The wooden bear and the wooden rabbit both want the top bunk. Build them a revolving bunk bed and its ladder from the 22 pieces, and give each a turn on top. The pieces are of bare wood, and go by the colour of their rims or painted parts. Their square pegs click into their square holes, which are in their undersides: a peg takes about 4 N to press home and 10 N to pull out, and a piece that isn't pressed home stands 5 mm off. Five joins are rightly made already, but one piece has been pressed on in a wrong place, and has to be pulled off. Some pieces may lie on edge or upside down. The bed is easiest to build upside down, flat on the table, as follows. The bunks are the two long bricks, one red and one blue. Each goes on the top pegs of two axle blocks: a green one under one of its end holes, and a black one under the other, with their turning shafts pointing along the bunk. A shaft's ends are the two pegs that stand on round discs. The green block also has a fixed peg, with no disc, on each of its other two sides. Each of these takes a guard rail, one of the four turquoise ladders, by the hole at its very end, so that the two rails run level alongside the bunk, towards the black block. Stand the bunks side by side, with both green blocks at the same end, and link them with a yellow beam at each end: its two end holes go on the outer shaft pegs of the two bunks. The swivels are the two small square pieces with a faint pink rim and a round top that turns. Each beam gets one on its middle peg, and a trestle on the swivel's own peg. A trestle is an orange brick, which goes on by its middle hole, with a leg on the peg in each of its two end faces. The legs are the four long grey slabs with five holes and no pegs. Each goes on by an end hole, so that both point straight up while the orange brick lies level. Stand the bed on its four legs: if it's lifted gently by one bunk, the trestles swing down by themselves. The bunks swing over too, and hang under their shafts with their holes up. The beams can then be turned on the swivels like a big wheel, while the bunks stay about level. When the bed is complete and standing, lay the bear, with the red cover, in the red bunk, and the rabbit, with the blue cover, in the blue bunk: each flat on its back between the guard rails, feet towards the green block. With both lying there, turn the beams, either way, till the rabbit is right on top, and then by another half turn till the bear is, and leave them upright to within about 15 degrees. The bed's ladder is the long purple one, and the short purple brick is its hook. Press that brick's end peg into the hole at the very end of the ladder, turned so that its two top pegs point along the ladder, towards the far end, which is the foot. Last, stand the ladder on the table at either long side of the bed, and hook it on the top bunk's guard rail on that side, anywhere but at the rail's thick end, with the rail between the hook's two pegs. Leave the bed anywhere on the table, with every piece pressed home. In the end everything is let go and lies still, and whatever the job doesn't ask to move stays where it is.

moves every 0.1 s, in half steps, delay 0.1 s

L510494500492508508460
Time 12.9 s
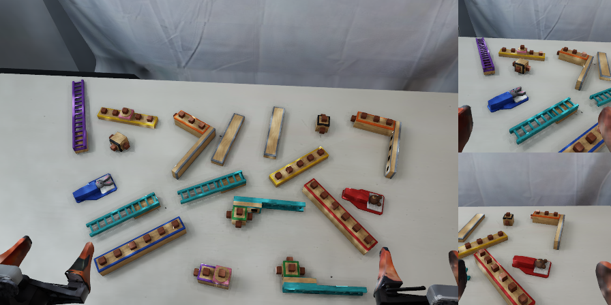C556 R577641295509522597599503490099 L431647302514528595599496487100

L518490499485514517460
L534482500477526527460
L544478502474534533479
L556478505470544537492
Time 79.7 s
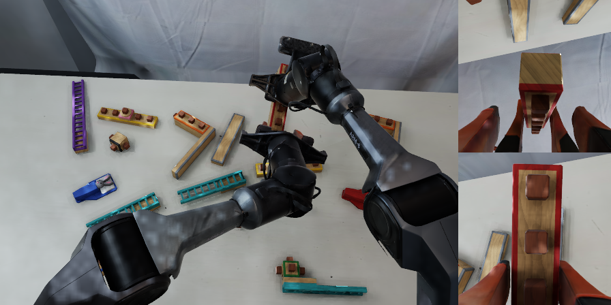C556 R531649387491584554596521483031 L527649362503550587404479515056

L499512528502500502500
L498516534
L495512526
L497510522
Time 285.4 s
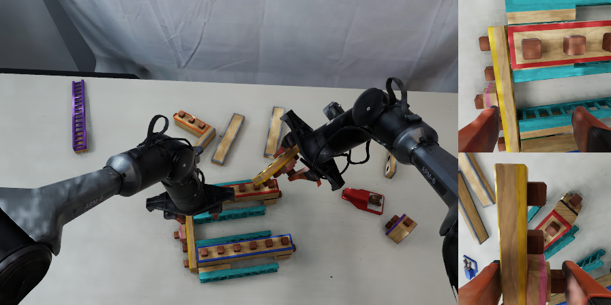C556 R531653343454588513562542434042 L486673324512599502599488507056

R536538458510432455490 L451522480497490520500
R540542460508432454490 L469520487499496512500
R544544462506432454490 L480522491500498508500
R548552466504430454490 L490516494
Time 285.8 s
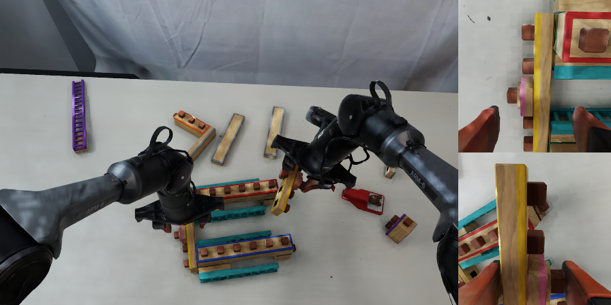C556 R535658338473596506590528467042 L479676321502600501599498513056

R553560470502430454490 L494512496
R547584476500440460490 L496506500
R539606482498452466490 L496504500
R526608491499472480490 L496504500
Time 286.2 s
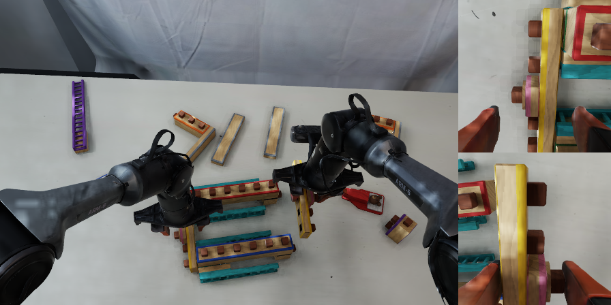C556 R541666332494600501600506502042 L478678320501600500599499514056

R514600495500486490490
R500578498500494496490
R492566496
R490550496
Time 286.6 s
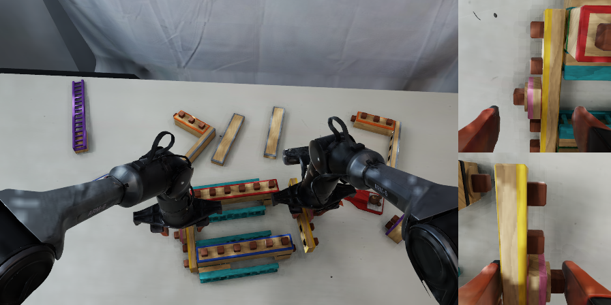C556 R543680331499600500599501511042 L478678320500600501599500513056

R488542495
R494530496
R500522496
R504518496
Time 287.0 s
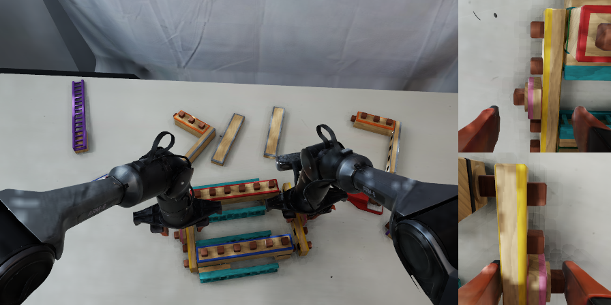C556 R540684331499600500599501513042 L478678320500600501599500513056

R504516496
R506516496
R506516496
R506514498
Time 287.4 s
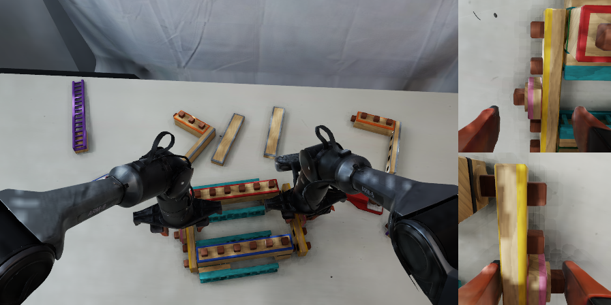C556 R540685331499600500599501513042 L478678320500600501599500513056

R504508498
R502504500
hold
hold
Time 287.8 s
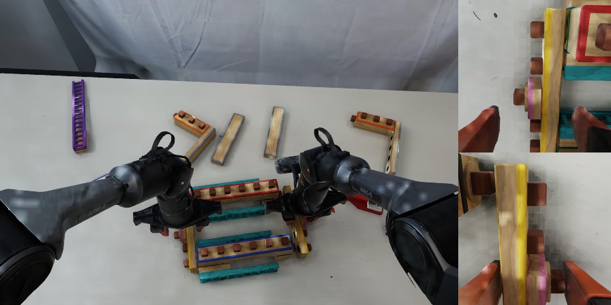C556 R540686331500600500599500513042 L478678320500600501599500513056

hold
L500516500
L498530500
L498538502
L498534500498500498500
L498530500
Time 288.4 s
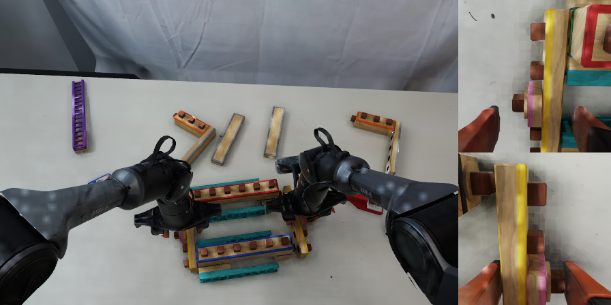C556 R540686331500600500599500513042 L478682320501600502599499513056

L498526500
L500526500
L500526500
L500526498
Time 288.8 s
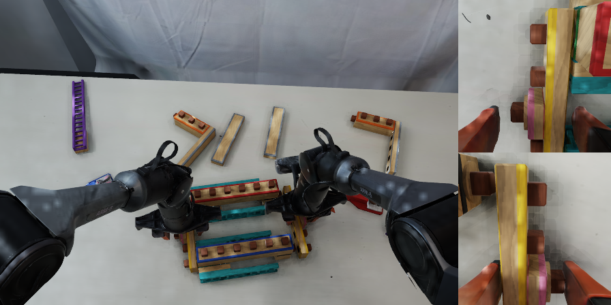C556 R540686331500600500599500513042 L478685321501600502599499513056

L500524498
L498522498
L498516498
L500512498
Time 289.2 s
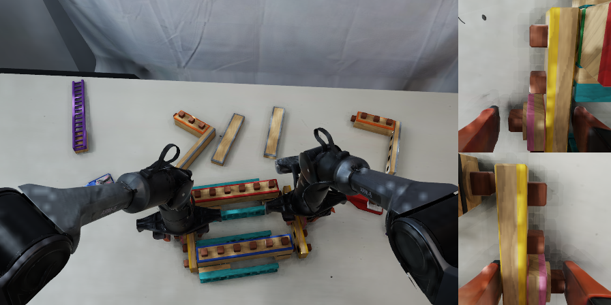C556 R540686331500600500599500513042 L478687321501600502599499512056

L500508498
L500506498
L500506498498498500460
L500506498498498500460
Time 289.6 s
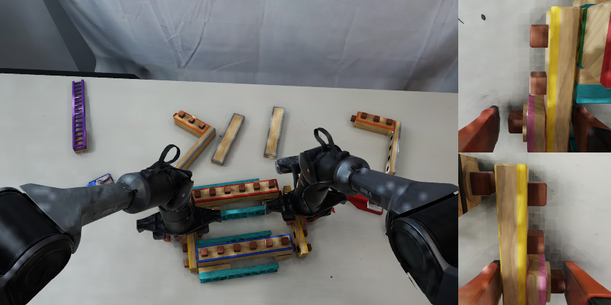C556 R540686331500600500599500513042 L478688321501600502599499512042

L500504498498498500460
L498504498498498500460
L500504498498498500460
L500504498
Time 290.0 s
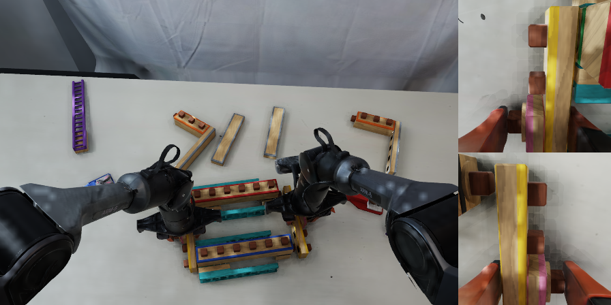C556 R540686331500600500599500513042 L478688321501600502599499513042

L500504498
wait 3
L500504498
hold
hold
R498502504502500500490
R496502508
R494502508
R494500508
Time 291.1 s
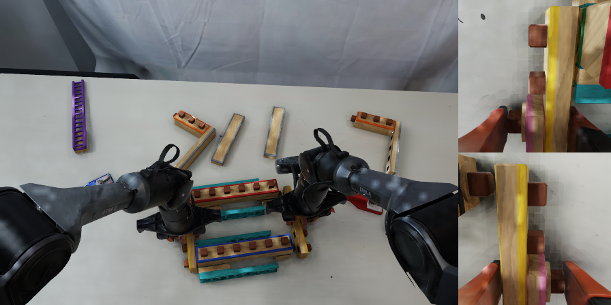C556 R541687331500600500599500513042 L478688321501600502599498513042

R492498508
R492498506
R494498506 L500504498
R494498506
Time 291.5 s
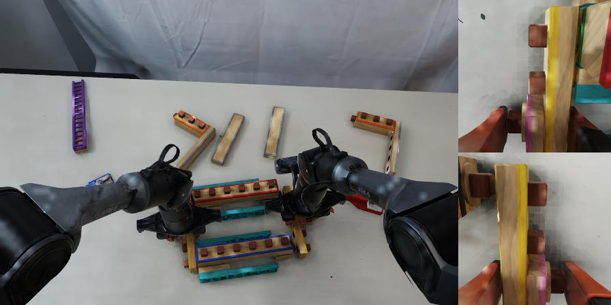C556 R540687331500600500599500512042 L478688321501600502599498513042

R492498506
R490500506
R492500506 L500504498
R492500504
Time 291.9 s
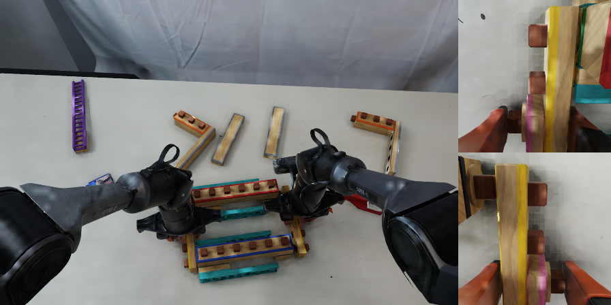C556 R539687331500600500599500512042 L478688321501600502599498513042

R494500504
R496500504
R496500504
R496500504
R496500504
R496500502
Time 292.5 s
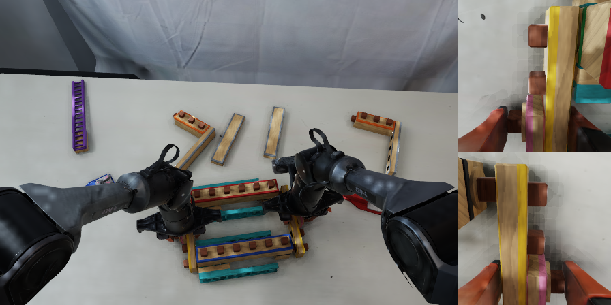C556 R539687331501600500599499513042 L478688321501600502599498513042

L500504498
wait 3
R496500504
R496500506 L498504498
R496500506
R496500506
R496500504
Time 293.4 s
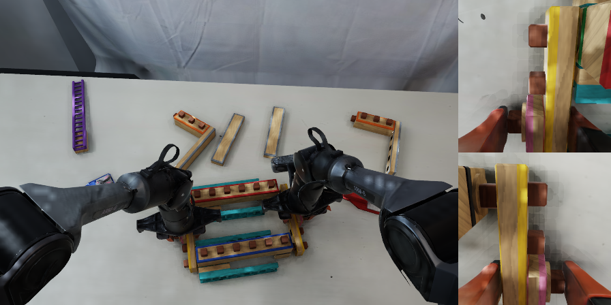C556 R539687332501600501599499513042 L478688321501600502599498513042

R496500502
R498500498
R498500494
R498500490
R499500486
R497500488
R497500488
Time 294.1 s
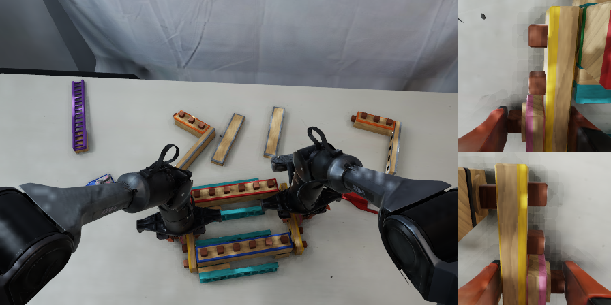C556 R539687333501600501599499512042 L478688321501600502599498513042

R498500492
R498500496
R498500496
R498500494
R498500494
R498500494
R498500496
R498500496
R498500496
R498500496
R498500496
R498500496
R500500496
hold
R492500496500496500490 L500502500
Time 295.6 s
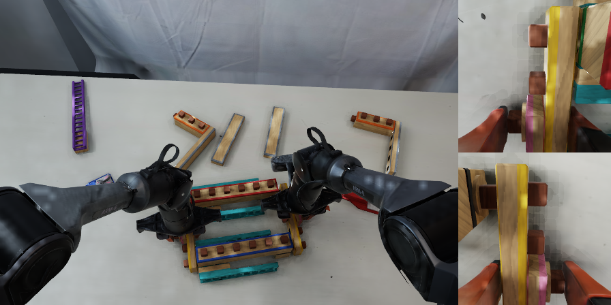C556 R538687332501600501599499511042 L478688321501600502599498513042

R486500497 L502502502
R474498495500496502490 L513498511506500496490
R460498494500498506490 L523494523510502492490
R446498495500496508490 L538490534515502487490
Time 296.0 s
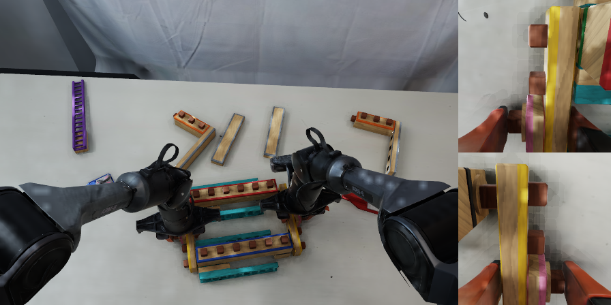C556 R538687332501600501599499511042 L477688320501600501599499514042

R432496493503494512490 L548486546519500483490
R426494495503496514490 L556484549523500479490
R420494496505500516490 L567482555525502477490
R422494498505498514490 L567482555525502477490
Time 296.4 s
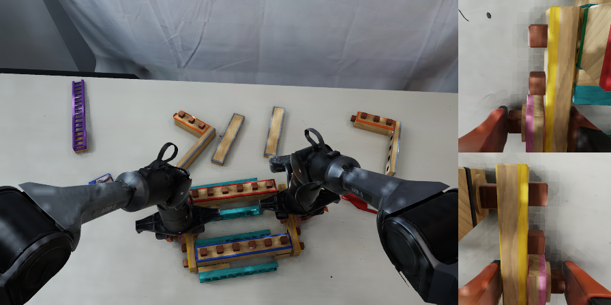C556 R537687332501600501599499511042 L477688321501600501599499515042

R424494498505496514490 L565482553525502477490
R420494498505494516490 L569480555527502477490
R416492500505492516490 L571480557527502477490
R418494500505494516490 L571480557527502477490
R418494498505494516490 L571480557527504477490
R458496500502494506490 L535492526514504489490
R500500500500492498490 L500504498500506502490
R500500500500492498490 L498504496500504502490
R502502498498492498490 L496504496500504502490
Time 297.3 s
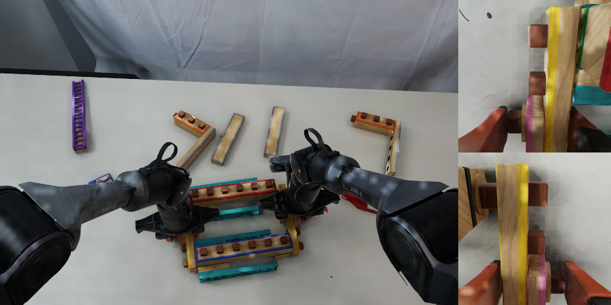C556 R537687332501600501599499512042 L477688321501600500599499516042

L498506496
L498504496
L498504496
L498504496
L498504496
L498504496
L498504496
L498504496
L498504496
L498504496
R492500498 L498504498
R486500497498494500490 L500504498
R474500495498494502490 L510500510506504498490
R460500494498496506490 L521496519510504494490
R460500494498496506490 L521496519510504494490
R452498494498494508490 L527494525514504491490
R442498495500494508490 L535492530516504489490
R436498493500494510490 L540490536517502487490
